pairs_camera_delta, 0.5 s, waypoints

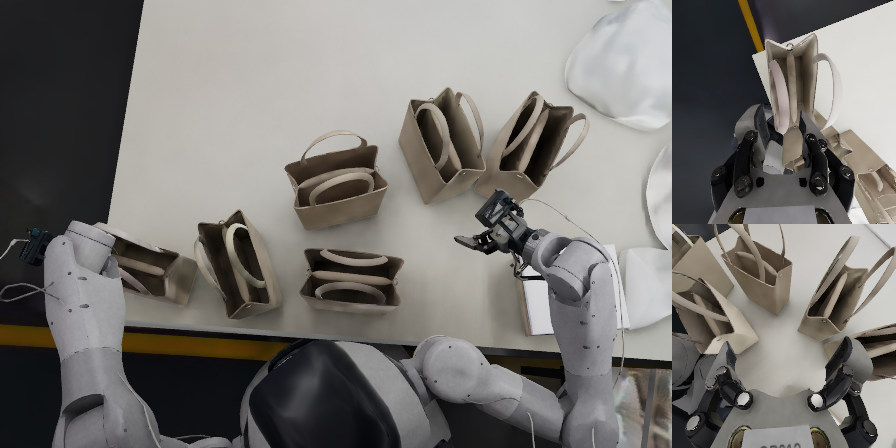R 291 -19 1178, -61 -42 67, 68 -71 18, 126. L -498 78 1158, -31 10 95, 33 -92 20, 42. Camera 1510, 0 -22 -97

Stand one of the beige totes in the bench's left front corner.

L: position x=+0 y=+5 z=+19 rotation rx=+0.0 ry=+0.3 rz=+0.4 grip=-42
